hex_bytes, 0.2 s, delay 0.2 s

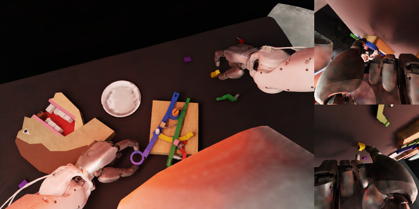R 219 762 431, -25 97 3, 2 3 -100, 30, tips -53 -74 197, -51 -114 198, -28 -77 96, -8 -81 89, 9 -88 81. L -68 753 123, 73 68 7, -2 -8 100, 38, tips -56 69 196, -54 119 197, -29 79 95, -10 81 92, 9 87 82. Camera 801, 0 93 37, 100 0 0

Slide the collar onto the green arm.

81880685F800800800B24800800800800800800800800800800800800800800800800800800800800800FFF800800800800800800800800800800800800800800800
